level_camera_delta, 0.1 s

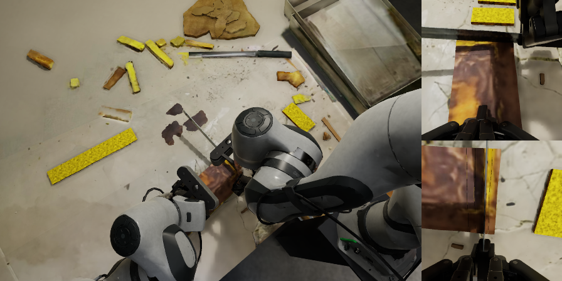R 115 882 151, 10 98 -17, 70 5 71, 17. L -25 884 123, 37 87 33, 66 0 -75, 1. Camera 943, 0 95 31, 100 0 0

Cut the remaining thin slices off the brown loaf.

R498512501503498499483 L500500500500500500499
